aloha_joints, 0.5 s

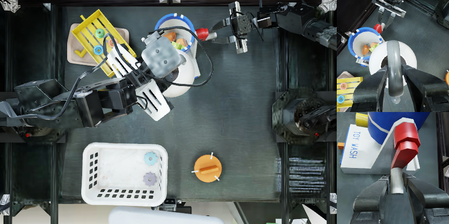R joints -64 12 34 82 55 -142, 268 -131 107, -10 86 -50, 95 24 22, 17. L joints 3 1 -18 23 73 -34, 103 20 370, 40 -52 -76, -80 -61 -1, 19. Camera 8 16 870, 1 -1 -100, 0 -100 1
[0.056, 0.009, -0.313, 0.394, 1.281, -0.599, 0.32, -1.109, 0.204, 0.599, 1.426, 0.963, -2.483, 0.28]

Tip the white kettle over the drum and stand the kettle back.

[0.234, 0.314, -0.646, 0.643, 1.265, -0.800, 0.00, -1.109, 0.204, 0.599, 1.426, 0.963, -2.483, 0.00]
